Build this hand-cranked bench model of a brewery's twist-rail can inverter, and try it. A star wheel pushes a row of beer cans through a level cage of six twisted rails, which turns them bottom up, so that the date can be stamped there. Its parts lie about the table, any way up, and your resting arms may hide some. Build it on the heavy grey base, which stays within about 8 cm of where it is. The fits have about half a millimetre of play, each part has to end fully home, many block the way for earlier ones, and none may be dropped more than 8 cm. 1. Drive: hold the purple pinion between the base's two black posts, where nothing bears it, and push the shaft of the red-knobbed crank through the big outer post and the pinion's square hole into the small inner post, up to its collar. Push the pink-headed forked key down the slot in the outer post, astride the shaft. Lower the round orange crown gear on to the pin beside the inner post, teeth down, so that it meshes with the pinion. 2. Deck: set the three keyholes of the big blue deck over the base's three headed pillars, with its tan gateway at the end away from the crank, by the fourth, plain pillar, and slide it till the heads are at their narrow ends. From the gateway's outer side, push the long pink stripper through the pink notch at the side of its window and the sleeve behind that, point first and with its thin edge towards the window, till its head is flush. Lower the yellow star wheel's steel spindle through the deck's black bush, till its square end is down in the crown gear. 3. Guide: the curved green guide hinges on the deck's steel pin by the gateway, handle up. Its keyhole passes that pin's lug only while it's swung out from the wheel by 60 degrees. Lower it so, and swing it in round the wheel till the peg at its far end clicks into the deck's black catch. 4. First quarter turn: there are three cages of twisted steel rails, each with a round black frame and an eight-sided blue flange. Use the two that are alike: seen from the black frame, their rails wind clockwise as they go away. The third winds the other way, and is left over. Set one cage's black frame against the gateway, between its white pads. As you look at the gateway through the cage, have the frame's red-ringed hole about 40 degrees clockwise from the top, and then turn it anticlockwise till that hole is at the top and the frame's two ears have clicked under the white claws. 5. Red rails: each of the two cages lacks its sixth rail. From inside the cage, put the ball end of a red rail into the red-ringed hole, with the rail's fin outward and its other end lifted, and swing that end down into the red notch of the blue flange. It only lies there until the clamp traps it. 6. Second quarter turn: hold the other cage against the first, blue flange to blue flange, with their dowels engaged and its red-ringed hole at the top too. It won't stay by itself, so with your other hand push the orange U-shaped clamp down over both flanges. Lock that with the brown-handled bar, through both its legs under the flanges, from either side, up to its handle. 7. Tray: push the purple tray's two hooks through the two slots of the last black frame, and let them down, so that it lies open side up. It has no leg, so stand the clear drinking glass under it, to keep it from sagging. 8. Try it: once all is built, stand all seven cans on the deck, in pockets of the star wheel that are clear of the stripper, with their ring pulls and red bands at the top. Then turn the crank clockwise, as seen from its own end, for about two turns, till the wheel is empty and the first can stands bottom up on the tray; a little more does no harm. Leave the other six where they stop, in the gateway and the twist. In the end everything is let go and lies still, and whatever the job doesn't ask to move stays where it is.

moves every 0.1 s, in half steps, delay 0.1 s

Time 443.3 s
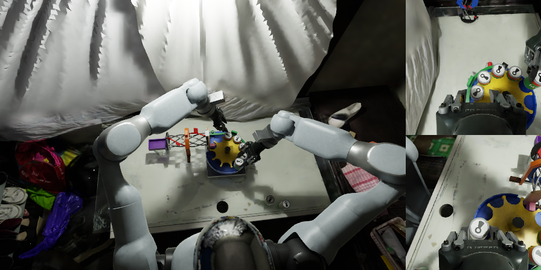C563 R537760338450585483469501595040e627652297 L529749382546589504506501400045e438652314

R499512498
R500512500
R500514500
R500510500
R498508504
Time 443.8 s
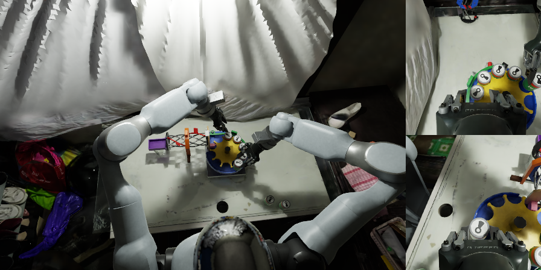C563 R537763338450585483469501595040e627653298 L529749382546589504506501400045e438652314

R496506508
R495508510
R495504510
R494504508
R492504509
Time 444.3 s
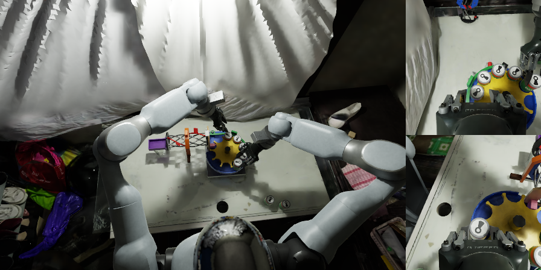C563 R536765340451585483469501595040e626654300 L529749382546589504506501400045e438652314

R493506511
R495504510
R497506505
R497508503
R498508501
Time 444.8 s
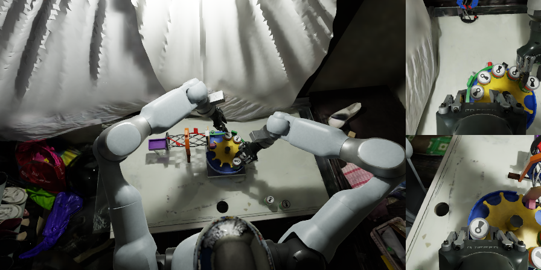C563 R535766341450585483469501595040e624655302 L529749382546589504506501400045e438652314

R500510500
R500512500
R500512500
R500512500
R501514502
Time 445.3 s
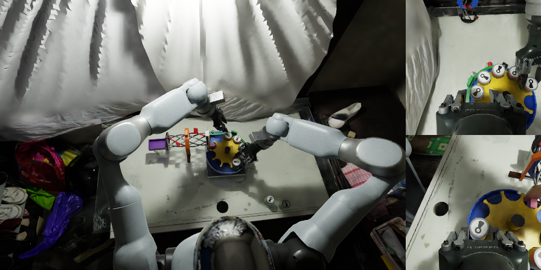C563 R535769341450585483469501595040e624656303 L529749382546589504506501400045e438652314

R501514502
R501510502
R500504500
hold
hold
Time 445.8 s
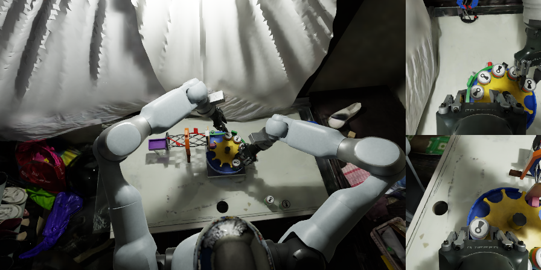C563 R535771341450585483469501595040e624656304 L529749382546589504506501400045e438652314

hold
R501502502503500500514
R500502500503500500506
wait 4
R513474502
R522448505
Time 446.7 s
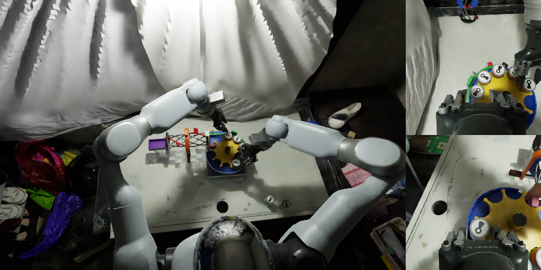C563 R536770341450585484468500595046e625656302 L529749382546589504506501400045e438652314

R538448492500496500500
R551462473500492500500
R547476468500492500500
R546490464500492500508
R552502459498490501508
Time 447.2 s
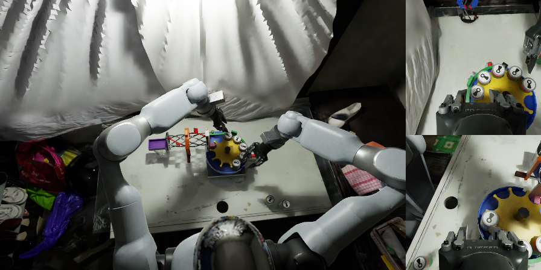C563 R547761336452586481462499593047e632654292 L529749382546589504506501400045e438652314

R558506454498490501506
R534502472
R531510471498494501500e526524472
R543524464500490500500e531532469
R549530459498492501500
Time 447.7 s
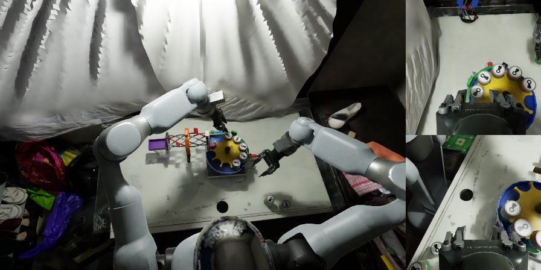C563 R560764327454586477455499590053e640658283 L529749382546589504506501400045e438652314

R530518470
R529522475498496501500
R540534469500492500500
R547542460497492500500
R526524472
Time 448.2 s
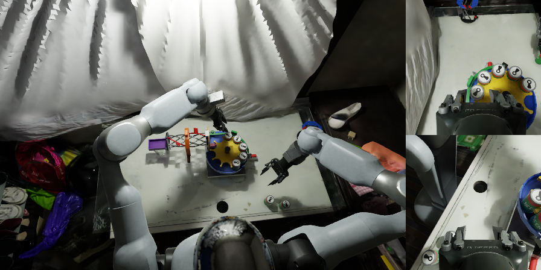C563 R569771320455585474450500587053e645664277 L529749382546589504506501400045e438652314

R523530478500496500500
R533544474500492500500
R535550468498494501500
R524534479
R517528483498498501500
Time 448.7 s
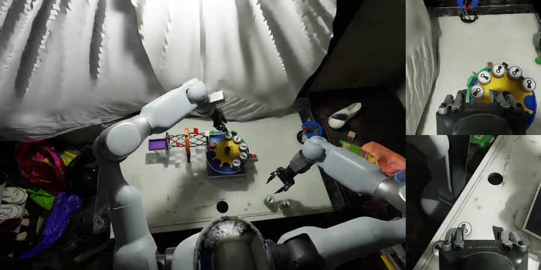C563 R578781312456585472446500584053e648670272 L529749382546589504506501400045e438652314

R520528486500496500500
R520530486
R514524488497498500500
R512518490
R512516492e503512495
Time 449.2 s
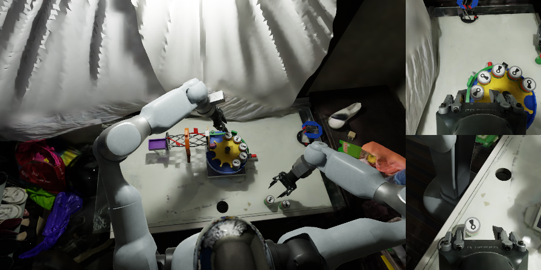C563 R581787310457585470444500583053e649672271 L529749382546589504506501400045e438652314

R508512494500498500500e505514493
R506510495
R507508496
R507510496
R506510495
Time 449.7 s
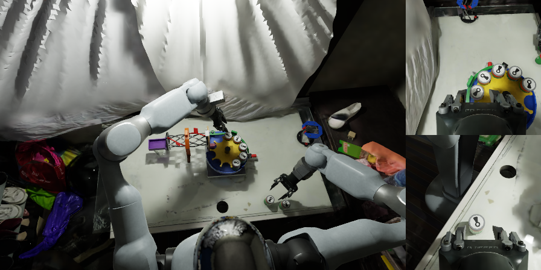C563 R583789308457585470443500582053e650674271 L529749382546589504506501400045e438652314

R505506496
R503504497
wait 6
R493516495
R488528492
R488524489
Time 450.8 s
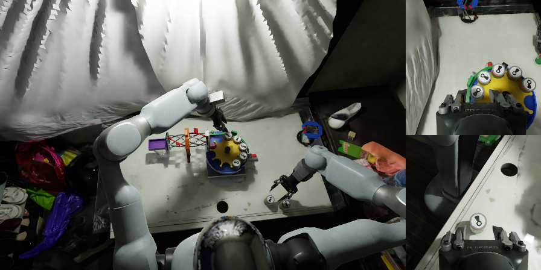C563 R583794307457585470443500582053e650675271 L529749382546589504506501400045e438652314

R488518492
R489516493
R492514494
R493512495
R492510496
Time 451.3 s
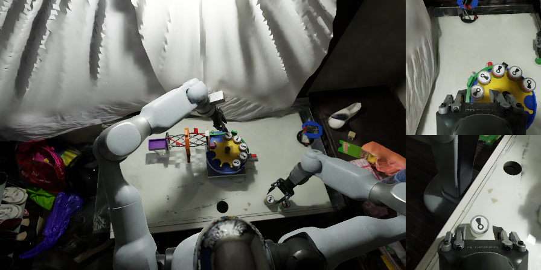C563 R581798305457585470443501582053e649675275 L529749382546589504506501400045e438652314

R492510496
R495504497
R496504498
R494508500
R496506498
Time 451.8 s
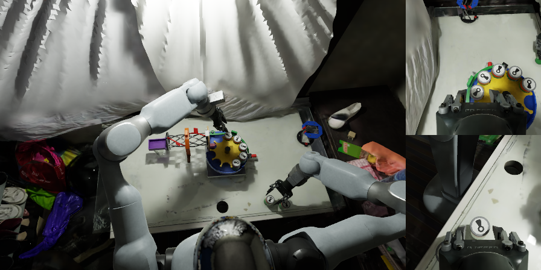C563 R580800305457585470443501582053e648675276 L529749382546589504506501400045e438652314

hold
R498498501500498500460
R498498501500498500460
R498498504500498500460
R500498503500500500461
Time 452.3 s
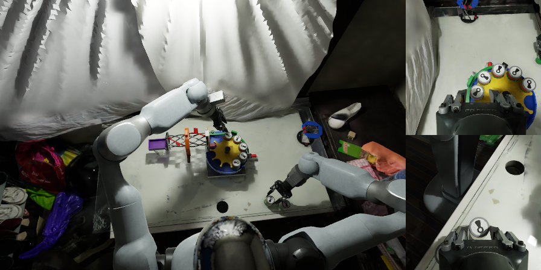C563 R580800304457585469442501581040e648675276 L529749382546589504506501400045e438652314

R500498503500500500461
R498498501500500500461
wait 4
R498470501
R496444501
R477420504504502499490
R460408499506504498490
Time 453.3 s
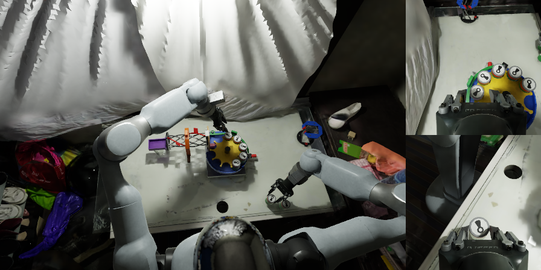C563 R579791304459586469443502582040e649674273 L529749382546589504506501400045e438652314

R443402504507504499490
R438406508507504499490
R430414522506502498490
R425424535506500498490
R433446538e465446561
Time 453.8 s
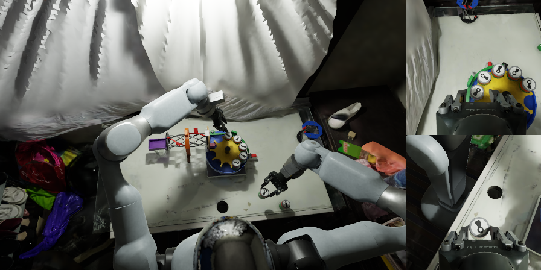C563 R562768309459588475447499585040e648668270 L529749382546589504506501400045e438652314

R441464532
R443470532
R468482524
R467488526
R452486533498502501490
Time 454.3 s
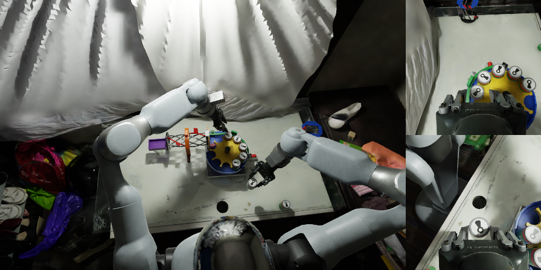C563 R550762315459588475446499584040e639658283 L529749382546589504506501400045e438652314

R441482542
R466492528
R465498530500498503490
R451500538
R447500545498498501490
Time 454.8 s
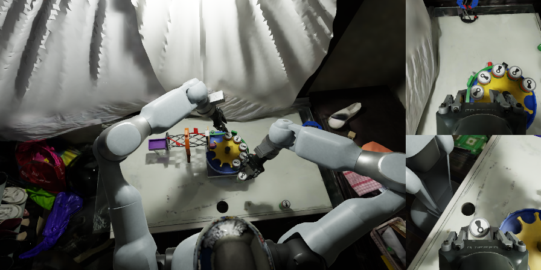C563 R539759322458587474446499584040e632654293 L529749382546589504506501400045e438652314

R466500531
R474502528498500501490
R472502526
R472502523
R477500519498498501490
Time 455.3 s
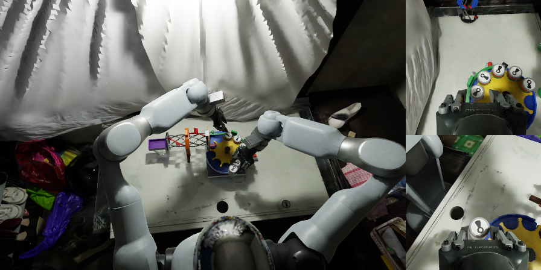C563 R530759330458586472446500584040e623654303 L529749382546589504506501400045e438652314

R483500517e489512517
R486502514e493512514
R488502510
R489502509
R491500511498500501490
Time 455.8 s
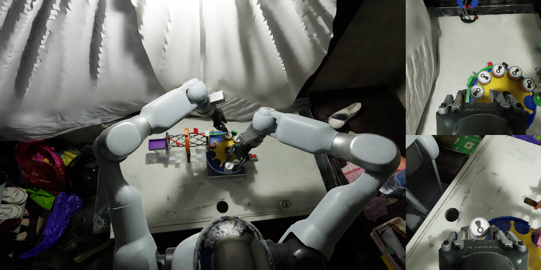C563 R527760333458586471445501583040e619655307 L529749382546589504506501400045e438652314

R489500509
R491500508
R494500505
hold
hold
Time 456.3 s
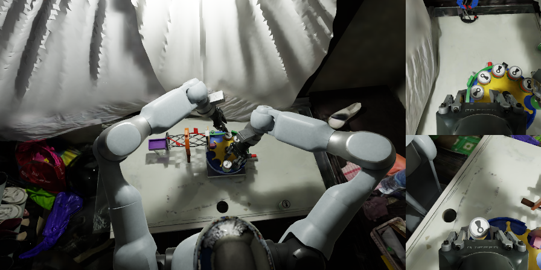C563 R525760335457586471445501584040e618656309 L529749382546589504506501400045e438652314

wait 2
R496502498
R496506498
R497510500
R499512498
R500512500
R500514500
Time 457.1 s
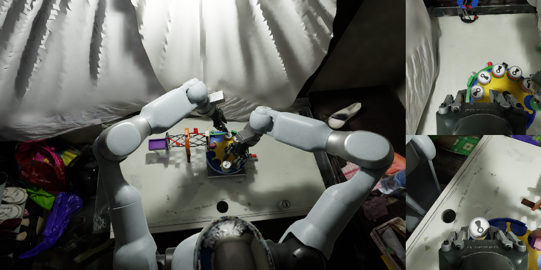C563 R524761335457585471445501583040e617656309 L529749382546589504506501400045e438652314

R502516499
R503510500
R504508505
R503508510
R503510513
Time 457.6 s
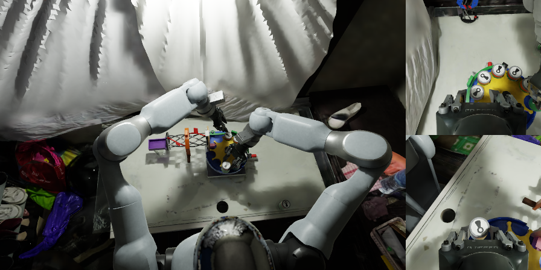C563 R524763335457585471445501583040e617657310 L529749382546589504506501400045e438652314

R504508507
R504508507
R503508510
R503508513
R502506509
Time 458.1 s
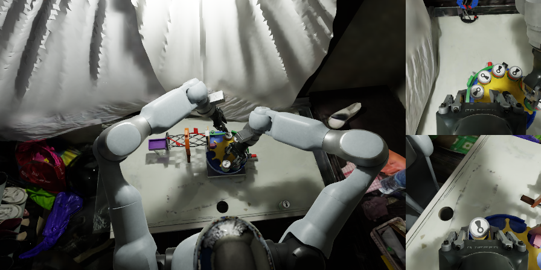C563 R524765337457585471445501583040e616658311 L529749382546589504506501400045e438652314

R503510503
R503512500
R503512500
R501512502
R501514502
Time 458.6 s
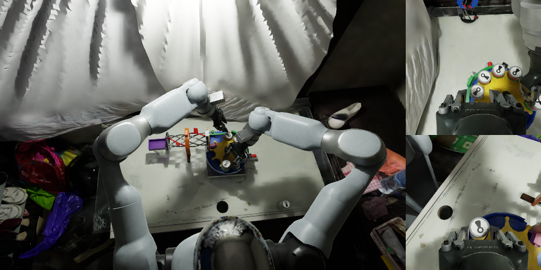C563 R524767338457585471445501583040e615659312 L529749382546589504506501400045e438652314

R503514500
R503514500
R503514500
R503516500
R503512503
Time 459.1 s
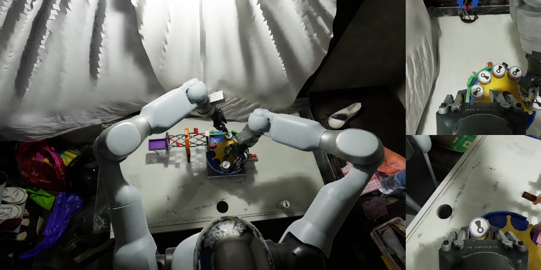C563 R524770337457585471445501583040e615660313 L529749382546589504506501400045e438652314

R503506503
hold
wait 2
R503502500501500502514
R500500500501500502506
hold
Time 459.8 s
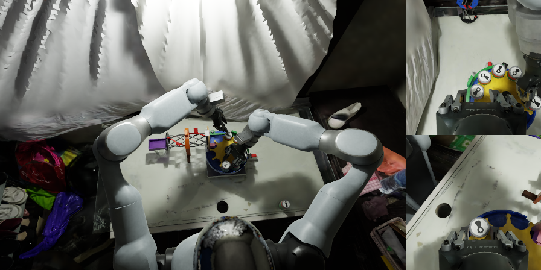C563 R525771338456585471445500583043e615661313 L529749382546589504506501400045e438652314

hold
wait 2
R511474504
R521448509
R538450499503506495500
R554464483505510490500
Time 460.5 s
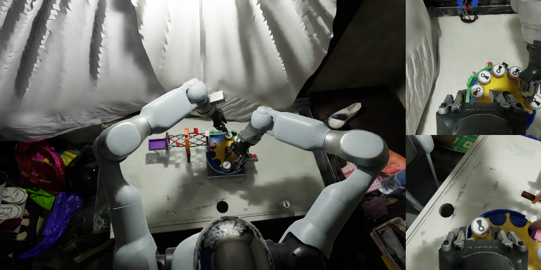C563 R529764339457586473446500584046e619658309 L529749382546589504506501400045e438652314

R551478473502508490500
R551486467502510490508
R558492464504512489508
R563494460504512489506
R536494475502506493500
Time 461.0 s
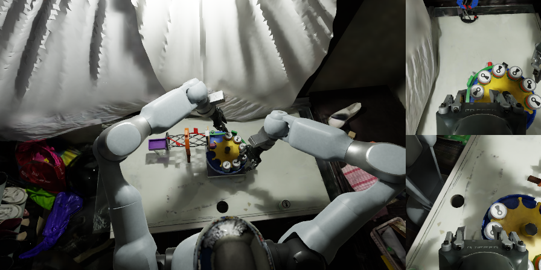C563 R542761332463591479455502589052e628654297 L529749382546589504506501400045e438652314

R536500475502506493500
R554508468504510489500e541514450
R562510458504512489500e549520437
R534504472500506494500
R535508473500506494500
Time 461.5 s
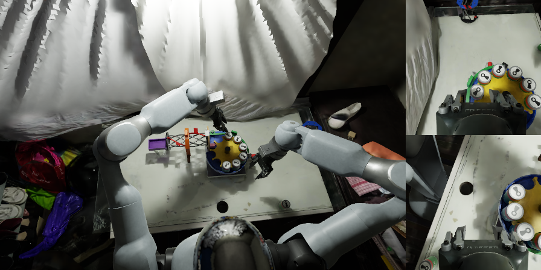C563 R554762324470594484462503593053e638656284 L529749382546589504506501400045e438652314

R554516470504510489500
R560520460504512489500
R532510473500508494500
R531514474500508494500
R548522470502510490500
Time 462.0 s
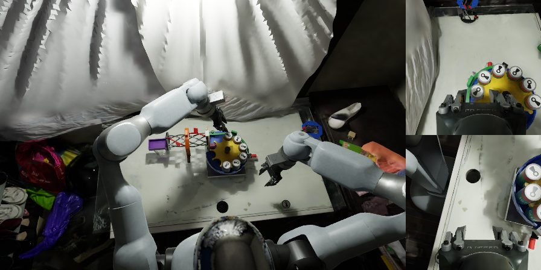C563 R566767319477597490471503596053e645660274 L529749382546589504506501400045e438652314

R555528459502510490500
R531516474502506496500
R528520474502508496500
R548530473502510490500
R550536460501510492500
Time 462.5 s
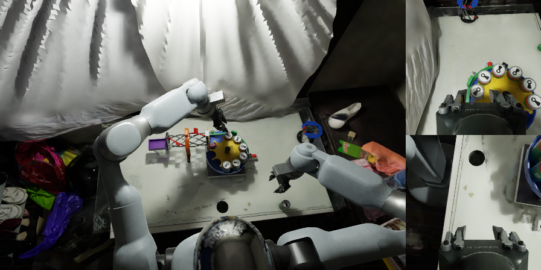C563 R576773313483598494478502598053e650667264 L529749382546589504506501400045e438652314

R528520477502506496500
R520524478502506496500e505508472
R540536476502508490500e501488470
R545542467501510492500
R529526478500506494500
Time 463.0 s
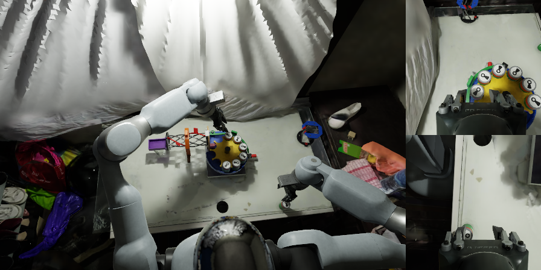C563 R586781307490599498485501599053e653673254 L529749382546589504506501400045e438652314

R526520481500504494500
R525522487503506495500e490464498
R524522482500506494500
R521518485
R515514487500502497500
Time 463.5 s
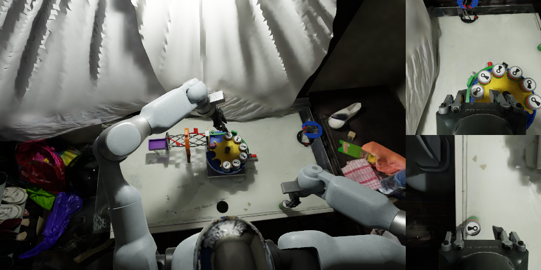C563 R592787303494600500490500600053e651666252 L529749382546589504506501400045e438652314

R514510491
R511508491499502498500
R510508494e494482508
R510508497500502497500e493480511
R512508495
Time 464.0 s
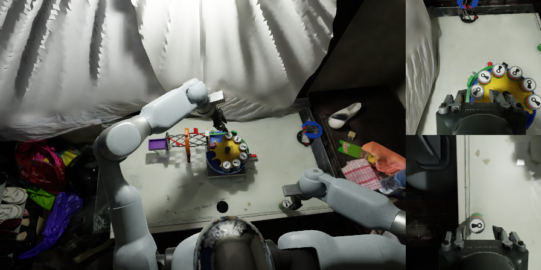C563 R595790302496600500492500600053e650663252 L529749382546589504506501400045e438652314

R508508494500502497500
R505504493
R500502494
hold
hold
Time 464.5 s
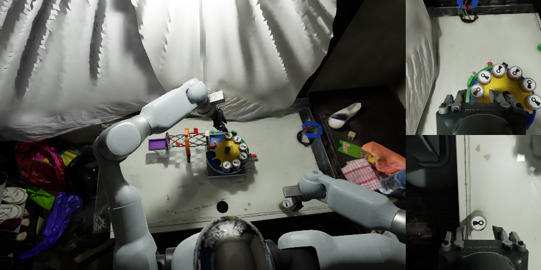C563 R596791301498600500493499600053e650663253 L529749382546589504506501400045e438652314

hold
R499518498
R497532500
R497532500
R500526500
R501522502e502512512
R501518502e502508512
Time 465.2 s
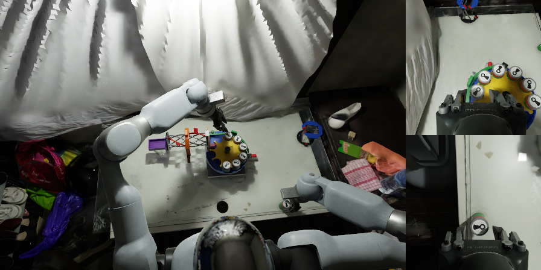C563 R596798301497600500493499600053e652669254 L529749382546589504506501400045e438652314

R503514500
R501514502
R501514502
R500508500
R501508502
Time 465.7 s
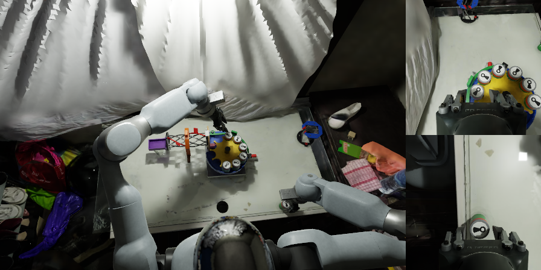C563 R596801301497600500493500600053e652671256 L529749382546589504506501400045e438652314

R501510502
R502508499e498498507
Re498492507
R504500502500500500460
R501500502500500500460
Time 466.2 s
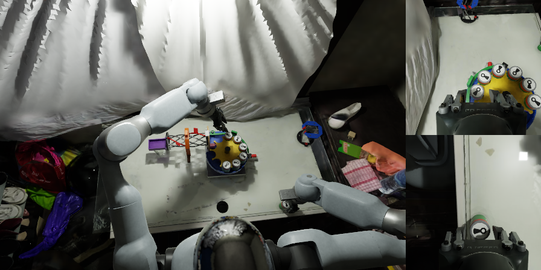C563 R596802301497600500493500600048e652672257 L529749382546589504506501400045e438652314

R503500500500500500460
R503500500500500500461
R501500502500500500461
R501500502500500500461
hold
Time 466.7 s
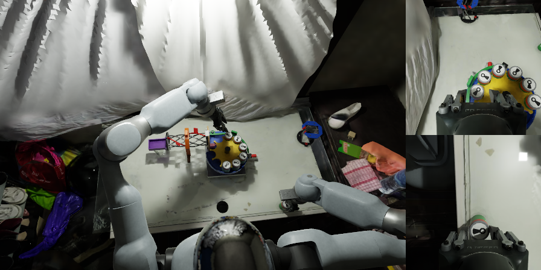C563 R596802301497600500493499600040e652671257 L529749382546589504506501400045e438652314

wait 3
R497472500
R494444500
R459432501500500494490
R422436498499502493490
R405450496502500499490e428386616
R430462494500498494490e396354627
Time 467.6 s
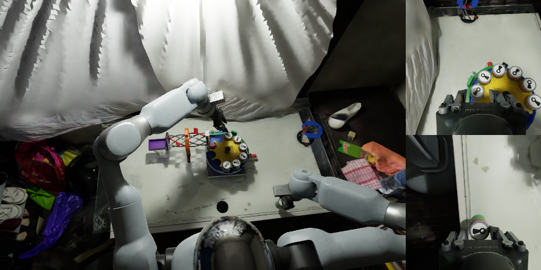C563 R585789301499600500497500600040e648663262 L529749382546589504506501400045e438652314

R445466491498496491490
R462478495498496494490
R459478498e426442552
R445472497499500496490e406430553
R439466499501498492490
